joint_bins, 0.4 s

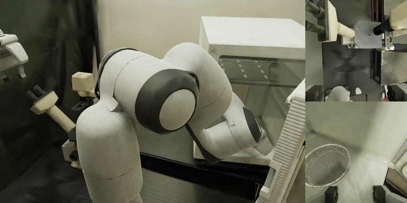R joints -48 -4 11 -142 -59 175 114, 471 -566 290, 44 -45 -77, -74 -67 -3, 43. L joints -2 -46 13 -137 -11 90 52, 302 302 483, 0 -35 -94, 0 -94 35, 78. Camera -312 -458 847, 82 29 -49, 33 -94 0

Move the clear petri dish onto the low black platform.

128 136 126 142 84 132 153 140 128 128 128 128 128 128 128 255
